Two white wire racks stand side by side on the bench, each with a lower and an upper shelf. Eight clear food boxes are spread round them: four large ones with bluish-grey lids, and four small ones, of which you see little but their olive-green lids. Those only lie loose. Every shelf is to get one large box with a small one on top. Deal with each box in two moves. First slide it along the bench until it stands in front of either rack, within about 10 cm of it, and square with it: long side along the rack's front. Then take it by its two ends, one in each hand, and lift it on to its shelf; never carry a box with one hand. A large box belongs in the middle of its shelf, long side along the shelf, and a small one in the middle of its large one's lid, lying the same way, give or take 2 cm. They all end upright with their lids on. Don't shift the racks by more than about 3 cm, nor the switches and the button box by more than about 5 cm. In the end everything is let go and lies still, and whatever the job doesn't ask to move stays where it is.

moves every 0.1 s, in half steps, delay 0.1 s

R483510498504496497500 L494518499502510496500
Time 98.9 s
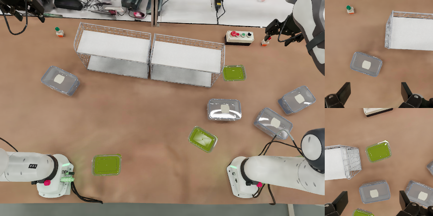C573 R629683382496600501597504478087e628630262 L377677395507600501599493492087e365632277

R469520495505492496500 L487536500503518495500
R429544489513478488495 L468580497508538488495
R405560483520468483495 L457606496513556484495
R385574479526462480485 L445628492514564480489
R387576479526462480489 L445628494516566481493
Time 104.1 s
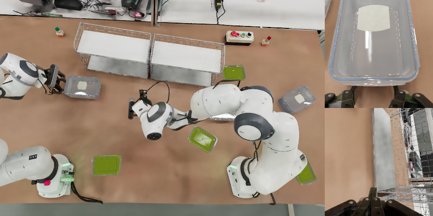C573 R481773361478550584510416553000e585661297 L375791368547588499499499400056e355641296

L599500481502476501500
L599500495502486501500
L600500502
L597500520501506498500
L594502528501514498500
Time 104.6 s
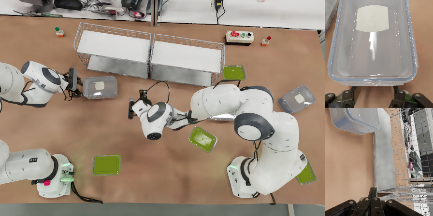C573 R481773361478550584510416553000e585661297 L401791367547588503507500400056e363640295

L588504529498520499500
L579502527497522501500
L564502519498520499500
L553502516500516500500
L534502508500510500500
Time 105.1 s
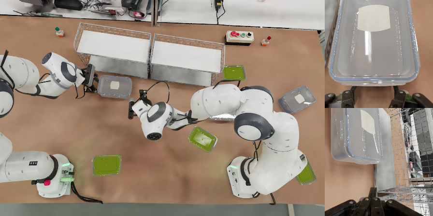C573 R481773361478550584510416553000e585661297 L420791372547588495489500401056e368644301

L526500506500506500500
L498500504498502499500
L479498505496498498500
L468490502488482489500
L471480496479470480500
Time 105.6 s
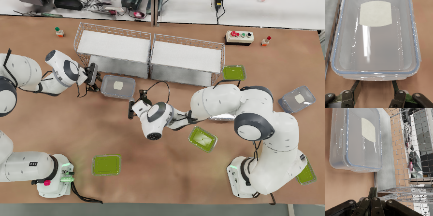C573 R481773361478550584510416553000e585661297 L419791373549587493492497400056e367645303

L481472493469456473500
L491470491464448470500
L498474490459444470506
L497476489458444472506
L497480489456446476508
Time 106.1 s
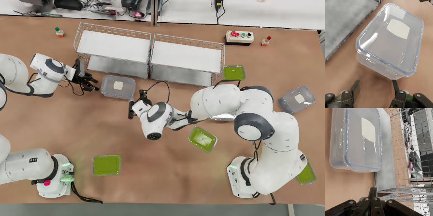C573 R481773361478550584510416553000e585661297 L416785372572569495533460414062e360644302

L496480491455446477500
L498484490455448479505
L497484492454448481500
L499486493451446482506
L501486494453446483500
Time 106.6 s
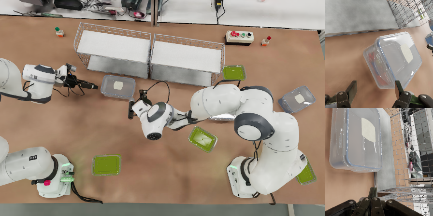C573 R481773361478550584510416553000e585661297 L415782370583555507554424464069e357644300

L502490492453446483506
L502490492453446483500
L504490493453446483505
L505490494452446484500
L506492492452448484505
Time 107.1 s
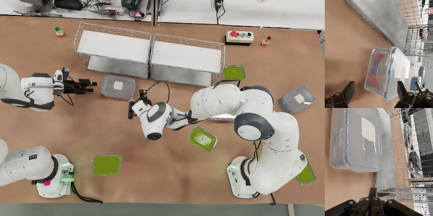C573 R481773361478550584510416553000e585661297 L414780367583550525543414528078e357641296

L506492492452448484500
L506492492451446482506
L508494493451446482500
L512492490451448482506
L512492490451448482500
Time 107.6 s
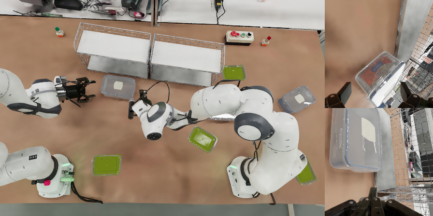C573 R481773361478550584510416553000e585661297 L416780365575552540503436576085e361637290

L514490489450448484500
L515490488450448484500
L520486488450448484500
L518484487453448483500
L521484486456452484500
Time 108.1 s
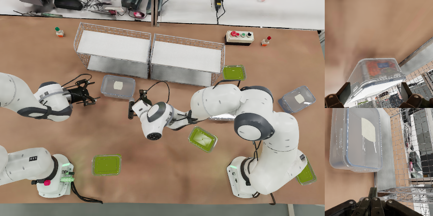C573 R481773361478550584510416553000e585661297 L420777361563561548455479587087e367633282

L522482484460458486500
L516486490474474494500
L511490497487486498500
L502498501496494498500
hold
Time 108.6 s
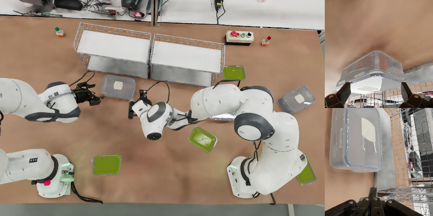C573 R481773361478550584510416553000e585661297 L423775359557568547436500577087e371632276

hold
hold
R497510501 L503510504
R492518503 L503520504
R483544507 L510544507
R475562514 L512562511
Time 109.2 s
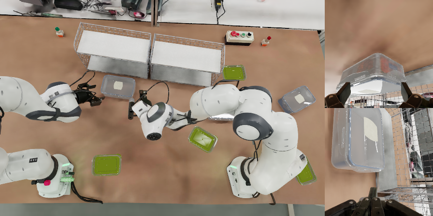C573 R480776361478550583510416553000e583665298 L424779359557567547437500577087e370634282

R469568516 L519568512501498498500
R467558517 L520560514
R468530515 L526534511
R469518516 L529516508
R473504513 L526502506
